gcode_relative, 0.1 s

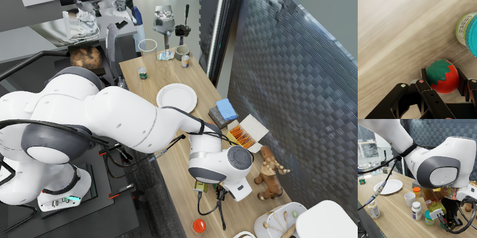R 579 -250 19, 0 0 -100, 57 82 0, 43. Camera 355 -364 873, 19 48 -85, 93 -37 0

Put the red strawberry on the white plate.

G91 G1 X0.0 Y0.7 Z18.4 A0.0 B0.0 C0.0 S2.2
